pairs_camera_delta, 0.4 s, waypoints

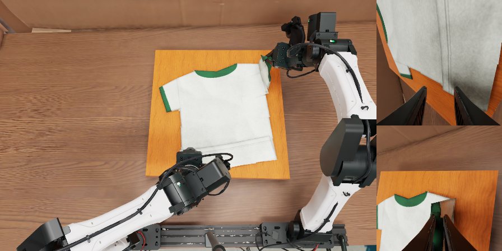R 249 -205 829, -46 -17 87, 88 5 48, 11. L 5 86 773, 2 -36 93, 3 93 36, 33. Camera 888, -4 -33 -94

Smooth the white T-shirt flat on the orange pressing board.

R: position x=+31 y=+4 z=+25 rotation rx=-4.6 ry=-17.6 rz=+4.2 grip=-11 | L: position x=-12 y=-39 z=-50 rotation rx=-7.2 ry=-0.5 rz=-0.3 grip=+1
